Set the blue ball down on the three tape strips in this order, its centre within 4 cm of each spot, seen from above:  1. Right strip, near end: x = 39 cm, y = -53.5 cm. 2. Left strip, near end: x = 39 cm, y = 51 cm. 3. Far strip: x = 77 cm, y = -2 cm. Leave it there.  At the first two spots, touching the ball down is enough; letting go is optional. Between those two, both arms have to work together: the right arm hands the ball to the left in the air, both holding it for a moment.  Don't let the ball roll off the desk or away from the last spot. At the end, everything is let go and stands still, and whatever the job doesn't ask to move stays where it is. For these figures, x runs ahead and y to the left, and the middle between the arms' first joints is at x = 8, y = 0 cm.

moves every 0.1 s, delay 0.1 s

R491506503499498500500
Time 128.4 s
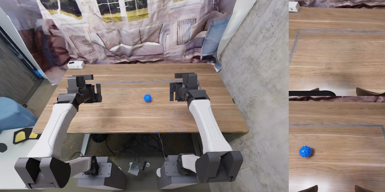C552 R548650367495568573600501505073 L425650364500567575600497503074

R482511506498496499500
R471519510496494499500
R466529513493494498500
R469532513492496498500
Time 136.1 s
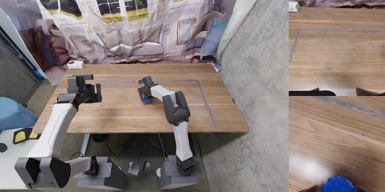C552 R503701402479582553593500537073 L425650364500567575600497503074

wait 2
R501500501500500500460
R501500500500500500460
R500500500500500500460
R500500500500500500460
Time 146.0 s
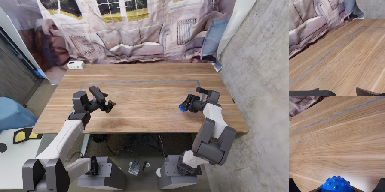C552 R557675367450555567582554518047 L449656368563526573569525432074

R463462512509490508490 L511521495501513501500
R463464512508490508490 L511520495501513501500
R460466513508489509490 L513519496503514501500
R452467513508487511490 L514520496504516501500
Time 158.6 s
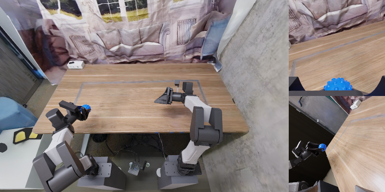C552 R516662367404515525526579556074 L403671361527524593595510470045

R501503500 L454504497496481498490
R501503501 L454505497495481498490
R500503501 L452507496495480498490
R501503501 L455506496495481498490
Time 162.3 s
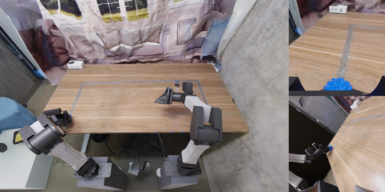C552 R516662367404514525526579555074 L362698359477541588596497527045

L525454515499500501490
L528443531505503506490
L526450534506503506490
L526463529504501504490
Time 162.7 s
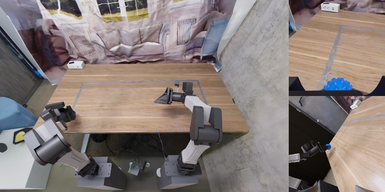C552 R516662367404514525526579555074 L374686366484543589598496519045

L524474524503500503490
L514480516502498503490
L513479517503498503490
L516477521504498503490
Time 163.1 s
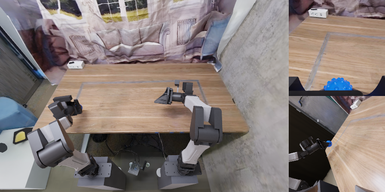C552 R516662367404514525526579555074 L383683372488543589599496515045

L524476526505500503490
L516479519504499503490
L515480519504498503490
L517481522504499503490
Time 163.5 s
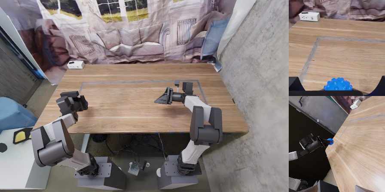C552 R516662367404514525526579555074 L392681379492542590599496511045

L524481527504500502490
L516485521503499502490
L515491520502499501490
L518494522502499501490
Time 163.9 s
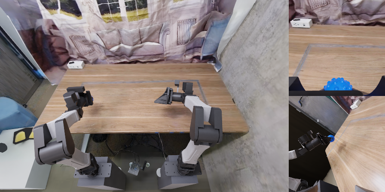C552 R516662367404514525526579555074 L401676386496539592600497505045

L525494527502500501490
L518492521
L516491522503499501490
L518490525503499501490
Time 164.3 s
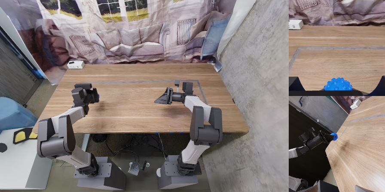C552 R516662367404514525526579555074 L412676393501539592600497501045

L524491530504500501490
L519492522503500501490
L518493521503499501490
L519493524503499501490
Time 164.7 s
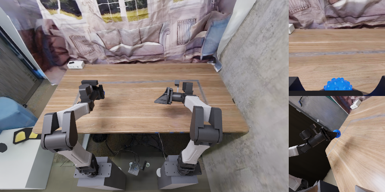C552 R516662367404514525526579555074 L420676399505538592600496496045

L526494529503500501490
L519494522503500501490
L518494522503500501490
L520493525503500501490
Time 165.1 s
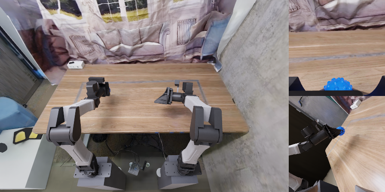C552 R516662367404514525526579555074 L429676406509537592600497491045

L526493530504500501490
L521494522503500501490
L521496521502500501490
L521496525503500501490
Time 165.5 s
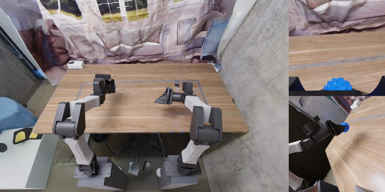C552 R516662367404515525526579555074 L438675414513535593599497487045

L526496529503500501490
L521499520
L521500520501500500490
L522499523501500501490
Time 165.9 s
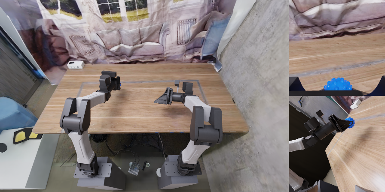C552 R516662367404515525526579555074 L447675421517534593598497483045

L526499529502501501490
L521500520
L522501520502501500490
L523502523502501501490
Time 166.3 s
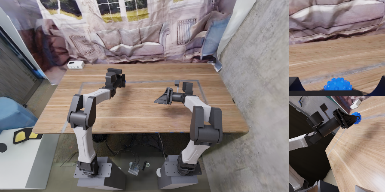C552 R516662367404515525526579555074 L456675428521532592598498478045

L528502528502502501490
L522503520
L523503519501501501490
L524503523502501501490
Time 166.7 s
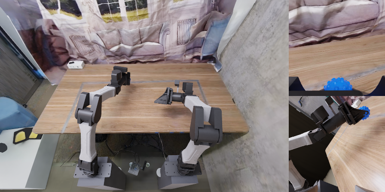C552 R516662367404515525526579555074 L465677435525532591597498474045

L529504528502502501490
L522505519
L523508519501501501490
L524508523502502501490
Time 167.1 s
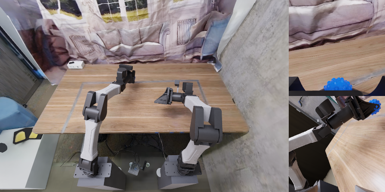C552 R516662367404515525526579555074 L474679442529531590595498470045

L528509527503502501490
L521509518
L522515516501501501490
L523519519
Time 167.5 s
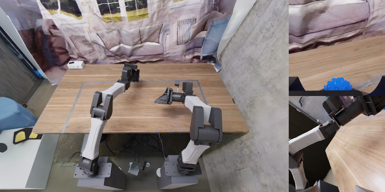C552 R516662367404515525526579555074 L483682449533530590594498467045

L526523523502500501490
L518520515
L511526509
L505525507
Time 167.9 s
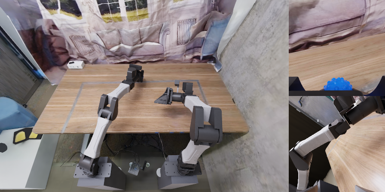C552 R516662367404515525526579555074 L491690454535530589593498464045

L502524508501497501490
L501523508501497501490
L502519506501497501490
L502513505502497501490
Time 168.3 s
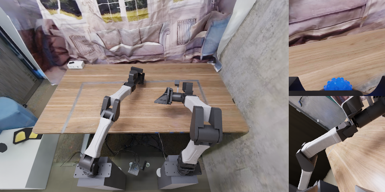C552 R516662367404515525526579555074 L491698455535530589593498464045

L502509504502497501490
L501512503
L501515502
L500518501
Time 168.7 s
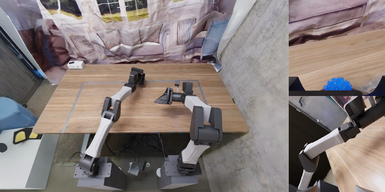C552 R516662367404515525526579555074 L492698456535528590593498464045

L500520500
L499523499
L499523499
L499523498498498502490
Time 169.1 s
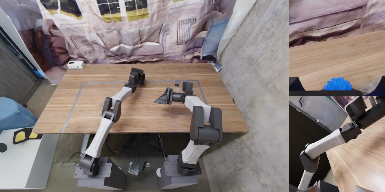C552 R516662367404515525526579555074 L492698457535526590593498464045

L499522498498498502490
L499522498498498502490
L498522498497498502490
L498522497497498502490
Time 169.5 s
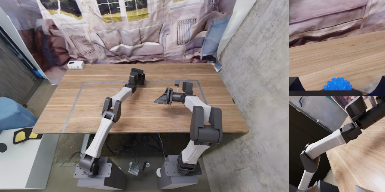C552 R516662367404515525526579555074 L492698457535526590593498464045

L499521498497498502490
L499522497497498502490
L499521498497498502490
L498521497497498502490
L498521497497498502490
L499521497497498502490
L499522497497498502490
L498521497497498502490
L498521497497498502490
L498522497497498502490
L499522497497498502490
L499522497497498502490
L499521497497498502490
L498521497497498502490
L498521497497498502490
L499522497497498502490
L499521497497498502490
L498522497497498502490
L498521497497498502490
L500508499499499501490
L501494500500500500490
L501495500500500500529
L500495500500499500529
L500496500500499500527
L500496500500499500506
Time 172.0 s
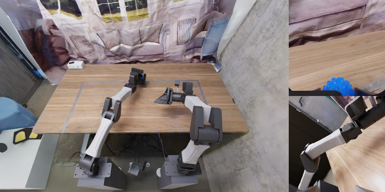C552 R516662367404515525526579555074 L492698457535526590593498464075

L500496500
L500495500
L500495500
L500485500
L500475500
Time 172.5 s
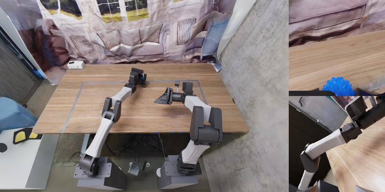C552 R516662367404515525526579555074 L492699456535528590593498464074

L499456498
L498435496504499499500
L495423486506499498500
L495429488507499498500
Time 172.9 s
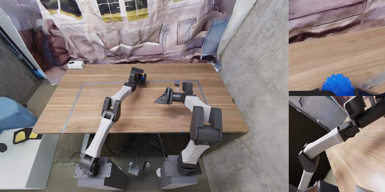C552 R516662367404515525526579555074 L491693454534531589593498464074

L492434481506499498500
L490457475503499499500
L489476471
L490483474
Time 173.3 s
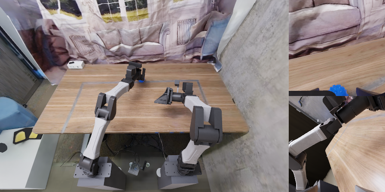C552 R516662367404515525526579555074 L489677447535526590593498464074

L491484478
L492482483
L493480485
L494479486
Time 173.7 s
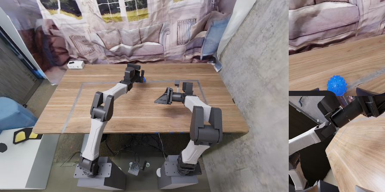C552 R516662367404515525526579555074 L487677443535528590593498464074

L494480487
L494481488
L494482488
L494483487
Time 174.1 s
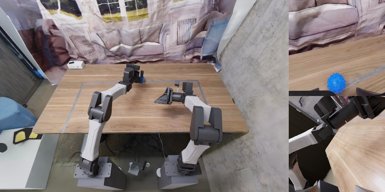C552 R516662367404515525526579555074 L486676440535528590593498464074

L494483489
L495484492
L496484494
L497486495
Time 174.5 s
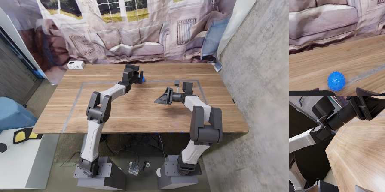C552 R516662367404515525526579555074 L486675439535528590593498464074

L497486495
L496485495
L496486495
L496486495
L497485495
L497485495
L496485495
L496485495
L497485495
L497485495
L497485495
L496485495
L496485495
L497486497
L497489497
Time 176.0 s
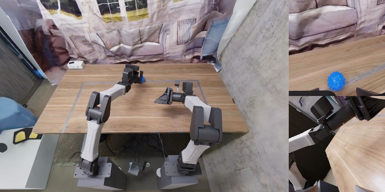C552 R516662367404515525526579555074 L485674438535527590593498464074

L497492497
L497492497
L497492497
L497492497
L497492497
L497492498
L497491498
L498492498
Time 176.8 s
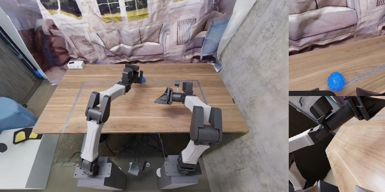C552 R516662367404515525526579555074 L485673438535527590593498464074

L498493498
L498494498
L497494499
L498494499
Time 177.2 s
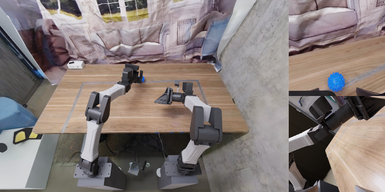C552 R516662367404515525526579555074 L485673438535527590593498464074

L498494499
L498496499
L498496499
L498497499
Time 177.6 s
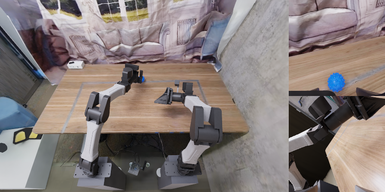C552 R516662367404515525526579555074 L485672437535526590593498464074

L498497499
L498497500
L498496500
L498496500
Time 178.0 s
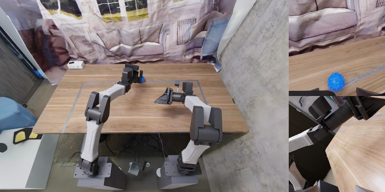C552 R516662367404515525526579555074 L485673437535526590593498464074

L499496500
L499496500
L498496500
L498496500
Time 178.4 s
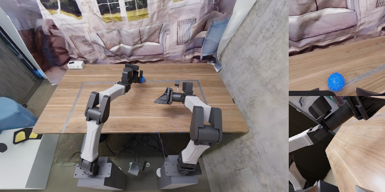C552 R516662367404515525526579555074 L485673437535526590593498464074

L498496500
L499496500
L499496500
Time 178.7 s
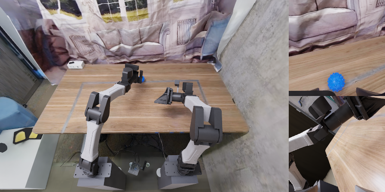C552 R516662367404515525526579555074 L485673437535526590593498464074

done
